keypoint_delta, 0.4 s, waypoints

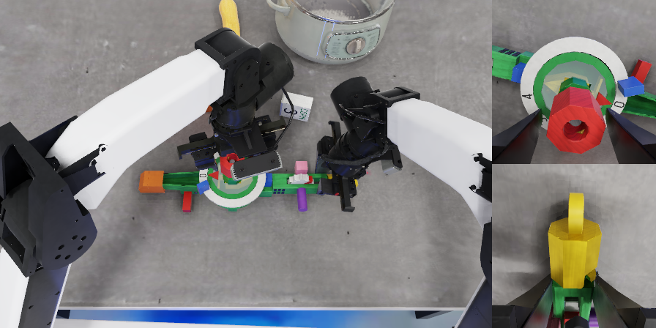R 146 681 318, -26 97 -1, 0 -1 -100, 30. L -13 598 320, -1 100 1, -95 -1 -30, 54. Camera 706, 1 89 46, 100 -2 0

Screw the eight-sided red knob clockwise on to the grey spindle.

R500500500500500470500500530 L498496500549500445457500550
